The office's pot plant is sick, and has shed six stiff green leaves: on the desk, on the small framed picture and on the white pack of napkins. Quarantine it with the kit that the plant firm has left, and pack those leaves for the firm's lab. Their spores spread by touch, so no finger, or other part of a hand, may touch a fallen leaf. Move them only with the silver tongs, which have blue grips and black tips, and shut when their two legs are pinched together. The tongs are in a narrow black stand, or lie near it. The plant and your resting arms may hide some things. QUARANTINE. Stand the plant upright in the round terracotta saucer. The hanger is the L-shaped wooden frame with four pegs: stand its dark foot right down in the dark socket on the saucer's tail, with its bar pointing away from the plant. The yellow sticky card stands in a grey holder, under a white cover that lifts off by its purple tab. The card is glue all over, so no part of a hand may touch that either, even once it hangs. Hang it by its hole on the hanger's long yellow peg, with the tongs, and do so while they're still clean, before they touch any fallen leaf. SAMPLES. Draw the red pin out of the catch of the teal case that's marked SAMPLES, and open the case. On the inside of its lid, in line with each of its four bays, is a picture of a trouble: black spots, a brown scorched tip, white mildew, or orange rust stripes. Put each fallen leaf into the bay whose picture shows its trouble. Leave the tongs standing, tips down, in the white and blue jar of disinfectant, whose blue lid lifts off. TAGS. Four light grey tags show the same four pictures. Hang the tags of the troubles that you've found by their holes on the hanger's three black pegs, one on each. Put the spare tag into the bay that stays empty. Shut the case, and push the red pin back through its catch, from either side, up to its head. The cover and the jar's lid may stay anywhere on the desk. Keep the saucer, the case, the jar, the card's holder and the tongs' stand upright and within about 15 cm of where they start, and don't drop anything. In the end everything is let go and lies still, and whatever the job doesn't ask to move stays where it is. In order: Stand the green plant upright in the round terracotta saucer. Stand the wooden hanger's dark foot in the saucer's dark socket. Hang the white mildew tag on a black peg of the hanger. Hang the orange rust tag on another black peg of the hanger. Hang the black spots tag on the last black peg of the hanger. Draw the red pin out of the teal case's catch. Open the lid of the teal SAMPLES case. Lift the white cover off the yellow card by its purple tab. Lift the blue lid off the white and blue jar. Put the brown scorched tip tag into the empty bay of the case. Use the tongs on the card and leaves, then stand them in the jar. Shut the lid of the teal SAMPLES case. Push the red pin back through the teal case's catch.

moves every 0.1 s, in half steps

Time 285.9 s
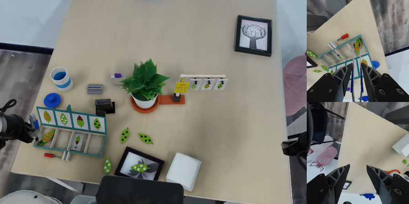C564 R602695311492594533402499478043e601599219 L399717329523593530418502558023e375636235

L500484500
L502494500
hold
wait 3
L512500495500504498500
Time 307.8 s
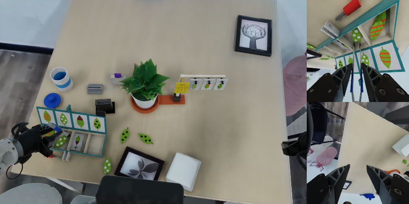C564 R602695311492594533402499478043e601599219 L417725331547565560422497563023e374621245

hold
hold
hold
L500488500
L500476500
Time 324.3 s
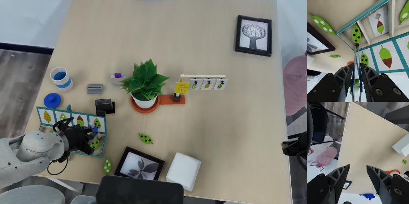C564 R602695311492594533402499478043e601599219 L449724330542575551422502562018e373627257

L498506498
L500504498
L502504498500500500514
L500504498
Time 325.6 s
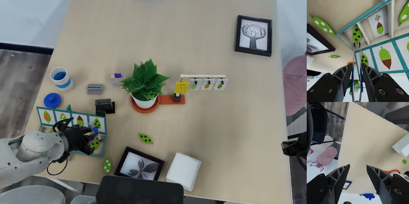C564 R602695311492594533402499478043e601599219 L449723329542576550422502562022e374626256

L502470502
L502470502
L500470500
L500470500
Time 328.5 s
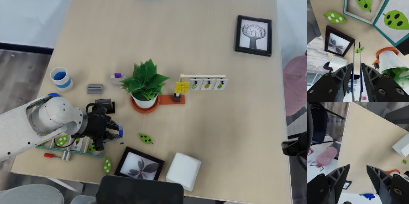C564 R602695311492594533402499478043e601599219 L474715325561579509483502599022e376645270

L528502504502524502500
L520500504502516500500
L518502504502514500500
L524504500502520502500
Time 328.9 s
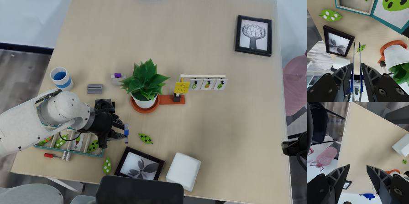C564 R602695311492594533402499478043e601599219 L478716325561579501497501600022e379650275

L530502499502522502500e523540532
L520500502500514502500e518530521
L520502502500514500500
L524504500502520502500
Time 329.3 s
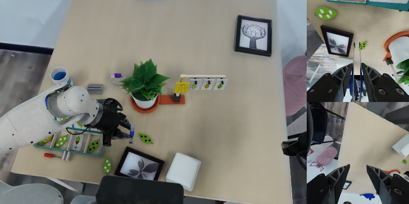C564 R602695311492594533402499478043e601599219 L483716324559580494511500599022e383656281

L530504499502522502500
L522502502502516502500
L520502502502516502500
L526504500500520502500
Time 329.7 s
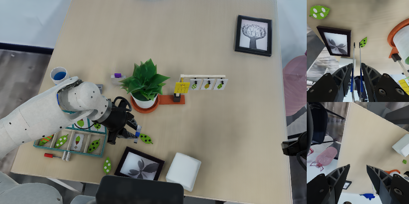C564 R602695311492594533402499478043e601599219 L488717324557581487524499597022e388659287

L530504501500522502500
L522502502502516500500
L520502502502516500500
L520506498500518502500e523492534
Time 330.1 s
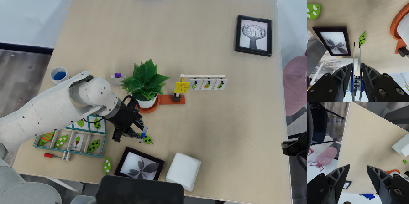C564 R602695311492594533402499478043e601599219 L493717324554582480537499593022e393661293

L522504500500516502500e523486536
L518504502500514502500
L516502501500512500500
L514504501500512500500
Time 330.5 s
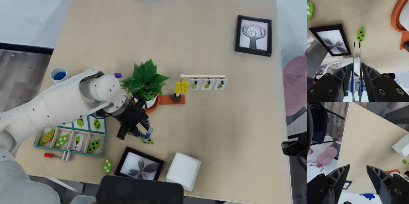C564 R602695311492594533402499478043e601599219 L496718324551582475545499589022e397660298

L512504499500512500500
L512504499500510500500e514480523
L512504501500508500500e512476523
L508504503500508502500
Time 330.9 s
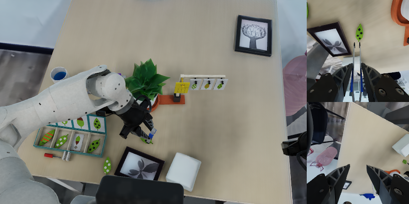C564 R602695311492594533402499478043e601599219 L499718323549582471552499585022e400658303

L510502501500508500500
L508502499500508500500
L508504499500508500500
L506504499e507482513
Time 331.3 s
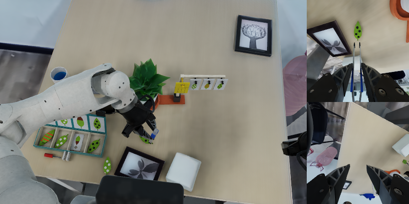C564 R602695311492594533402499478043e601599219 L501719323548582468557499582022e403658305

L502506500e505480512
L498508502
L500510502500502500500
L502510500
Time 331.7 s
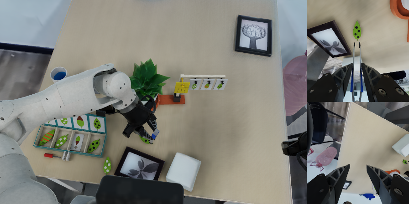C564 R602695311492594533402499478043e601599219 L501720323548582468558498582022e403656306

L502510500500504502500
L504512498e509492509
L504510500
L500506500
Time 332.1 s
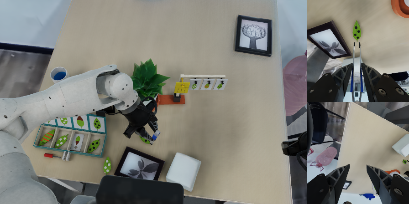C564 R602695311492594533402499478043e601599219 L502722323546582467559499581022e405655307

hold
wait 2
L500508500
L502516500498502500500
L502520498
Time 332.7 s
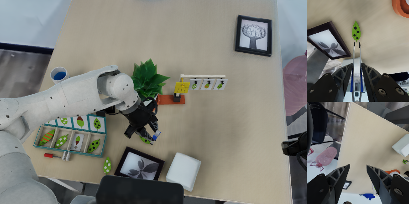C564 R602695311492594533402499478043e601599219 L502723323546582467560499580022e405655308

L500518498
L498514498
L498512498
L500510500e500490504
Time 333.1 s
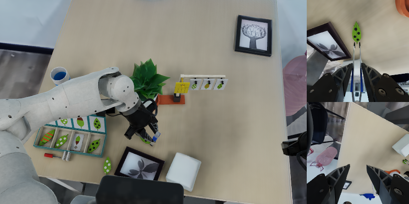C564 R602695311492594533402499478043e601599219 L502726323546582466560499580022e406656308

L500508500e502488506
hold
L498502500502500500486
L500502500500500500486
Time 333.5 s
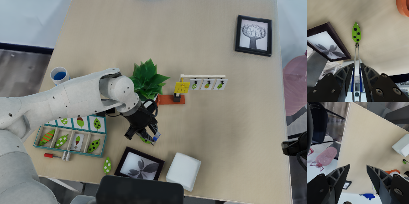C564 R602695311492594533402499478043e601599219 L502726323546582466560499580018e406655308

L498502500500500500491
L498502500500500500492
L500502500500500500492
L500492500
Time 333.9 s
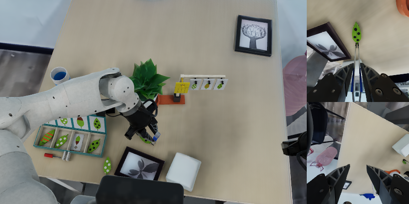C564 R602695311492594533402499478043e601599219 L502726323546582466560499580018e406655308

L500482500
L500472500
L502470502
L502480502
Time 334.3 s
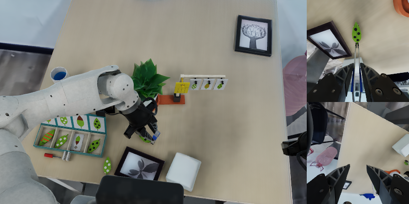C564 R602695311492594533402499478043e601599219 L502723323546582466560499580018e405653308

L502490502
L500496502
L502496502
L502496502
hold
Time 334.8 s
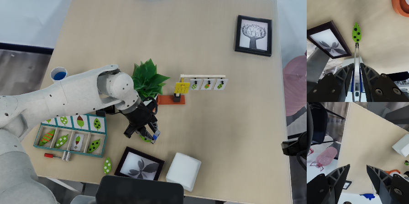C564 R602695311492594533402499478043e601599219 L502722323546582466560499580018e405653308

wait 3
L492492497498502500490
L481484494494504502490
L477480494494506502490
L480480496494506502490
